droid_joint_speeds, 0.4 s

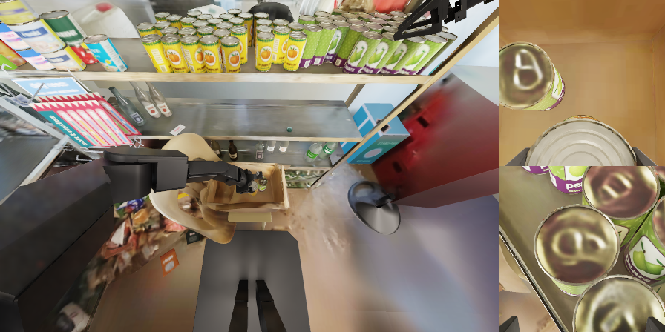R joints -88 47 71 -38 -95 63 69, 710 -373 109, 40 55 -74, 81 -58 0, 67. L joints 47 -19 -102 64 40 -21 -15, 471 6 -402, 4 -55 -83, -100 -4 -1, 51. Torso joints 65. Base. Camera 217 25 246, 49 0 -87, 1 -100 1

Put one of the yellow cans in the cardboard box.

[-0.02, -0.08, 0.02, 0.17, 0.00, 0.08, 0.00, 0.33, -0.12, 0.12, 0.02, -0.32, -0.13, -0.07, 0.15, 0.90, 0.000, 0.000, 0.000, 0.000]
